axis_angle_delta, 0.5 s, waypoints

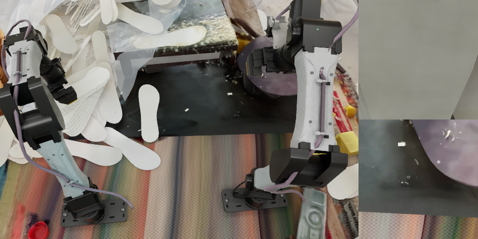R 276 -292 319, 46 0 -89, 1 -100 1, 94. L 398 343 140, 15 -11 -98, 89 46 9, 93. Camera -202 -1 893, 50 -4 -86, -9 -100 -1

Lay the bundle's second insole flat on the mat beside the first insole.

right position: 0.0 0.0 0.0; rotation: -0.03 -0.99 -0.16 0.1
left position: 0.0 0.0 -1.6; rotation: -0.15 0.82 0.56 0.3; gripper: 9.4
